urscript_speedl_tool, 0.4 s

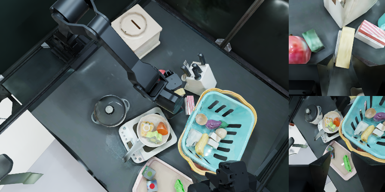R 158 524 -90, -39 87 32, 92 38 9, 42. L 106 710 181, 46 88 13, 48 -12 -87, 32. Camera 735, 1 97 24, 100 -1 0

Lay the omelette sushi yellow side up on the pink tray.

speedl(in_tool([0.121, -0.009, -0.071, 0.19, 0.08, 0.38]), a=5) # right
rq_move(126) # right
speedl(in_tool([0.000, 0.000, 0.000, 0.00, 0.00, 0.00]), a=5) # left
rq_move(255) # left
